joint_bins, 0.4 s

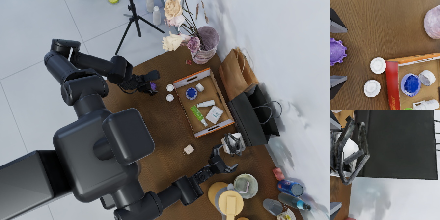R joints 21 -9 1 -107 -8 9 5, 456 -232 163, 95 14 -26, 14 -99 0, 107. L joints 33 55 -15 -124 60 34 32, 261 273 56, 50 -9 -86, -18 -98 -1, 75. Camera 183 -98 1488, 5 15 -99, 90 -43 -2

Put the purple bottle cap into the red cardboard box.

128 128 128 128 128 128 128 254 131 128 127 132 123 123 123 181
